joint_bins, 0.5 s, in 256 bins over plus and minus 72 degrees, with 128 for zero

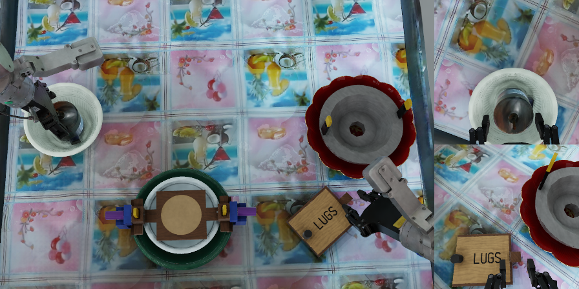R joints 77 88 -116 -126 68 18 -4, 335 -233 64, 49 42 -76, 65 -76 0, 31. L joints -99 45 122 -67 -47 33 -55, 516 305 78, 9 -18 -98, -90 -43 -1, 69. Camera 130 21 1089, 30 -1 -95, -3 -100 0

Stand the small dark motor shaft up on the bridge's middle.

128 128 128 128 128 128 128 116 133 126 127 131 127 126 131 255
